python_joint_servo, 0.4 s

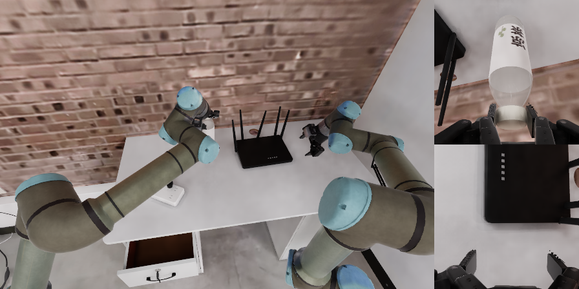R joints 59 -91 106 -120 -72 61, 571 -563 82, 37 14 -92, 93 0 37, 88. L joints 34 -56 51 -125 -66 -26, 687 -100 239, 66 -24 -71, 35 94 0, 40. Camera -117 -16 817, 72 -12 -69, -16 -99 0
right.servo_j([1.037, -1.582, 1.844, -2.098, -1.265, 1.059])
right.gripper.move(0.088)
left.servo_j([0.599, -0.972, 0.887, -2.174, -1.158, -0.453])
left.gripper.move(0.040)

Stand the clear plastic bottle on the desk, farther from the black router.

right.gripper.move(0.087)
left.servo_j([0.765, -1.018, 0.975, -2.183, -1.090, -0.544])
left.gripper.move(0.000)
